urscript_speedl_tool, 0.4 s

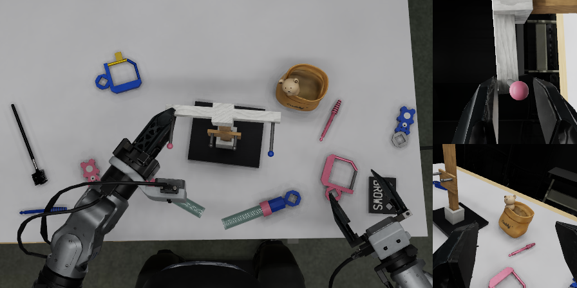R 210 864 92, -48 9 87, 84 -22 49, 66. L -68 803 188, 59 3 81, 0 100 -3, 31. Camera 1028, 0 98 18, 100 0 0

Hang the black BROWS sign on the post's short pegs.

speedl(in_tool([-0.214, 0.063, -0.064, -0.70, -0.69, 0.57]), a=5) # right
rq_move(41) # right
speedl(in_tool([0.001, 0.000, -0.024, -0.01, 0.00, 0.01]), a=5) # left
rq_move(156) # left
